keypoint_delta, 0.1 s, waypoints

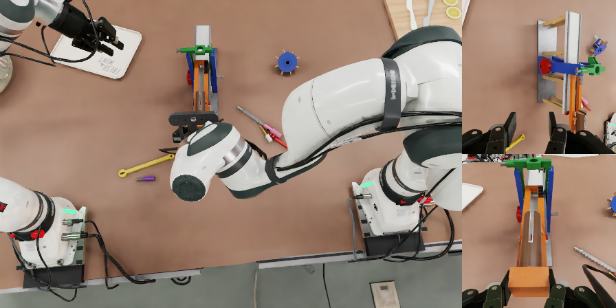R -99 905 408, -2 69 72, 100 0 3, 45. L -338 802 601, 57 82 0, 82 -57 1, 44. Camera 1088, -1 94 33, 100 1 0

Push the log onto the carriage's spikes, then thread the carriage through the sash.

R498499529544502501462502498 L500500498497501503505497503
